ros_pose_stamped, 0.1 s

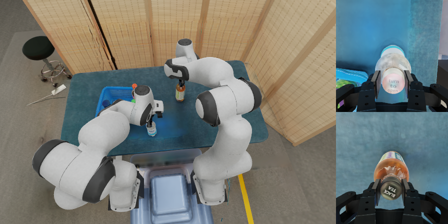R 567 -132 192, 0 1 -100, -100 1 0, 29. L 309 78 162, -1 0 -100, -100 -2 1, 32. Camera -174 -16 1162, 48 -2 -88, -6 -100 -2
right_pose: {position: {x: 0.5667, y: -0.1318, z: 0.1924}, orientation: {x: -0.703, y: 0.711, z: 0.004, w: 0.005}}
right_gripper: {position: 0.0291}
left_pose: {position: {x: 0.3093, y: 0.0776, z: 0.1621}, orientation: {x: 0.714, y: -0.700, z: -0.001, w: 0.004}}
left_gripper: {position: 0.0324}

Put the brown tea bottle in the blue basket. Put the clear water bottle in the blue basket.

right_pose: {position: {x: 0.5675, y: -0.1320, z: 0.1894}, orientation: {x: -0.701, y: 0.714, z: 0.001, w: 0.002}}
right_gripper: {position: 0.0000}
left_pose: {position: {x: 0.3082, y: 0.0774, z: 0.1637}, orientation: {x: 0.715, y: -0.700, z: -0.001, w: -0.002}}
left_gripper: {position: 0.0000}
